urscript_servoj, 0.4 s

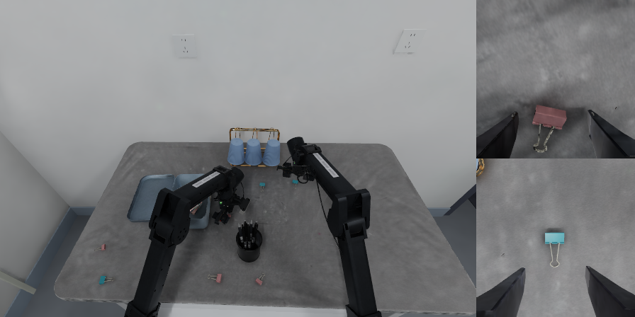R joints 14 135 127 -59 11 23, 541 -197 84, 38 -9 -92, -19 -98 2, 49. L joints -28 131 108 -67 0 84, 387 92 16, -3 -1 -100, -93 38 3, 56. Camera -121 15 854, 71 4 -71, 3 -100 -2
servoj([0.2460, 2.3546, 2.2081, -1.0229, 0.1876, 0.4084]) # right
rq_move(130) # right
servoj([-0.4939, 2.2790, 1.8794, -1.1640, 0.0041, 1.4608]) # left
rq_move(111) # left

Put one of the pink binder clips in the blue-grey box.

rq_move(127) # right
servoj([-0.4957, 2.2915, 1.8754, -1.1460, -0.0144, 1.4516]) # left
rq_move(255) # left
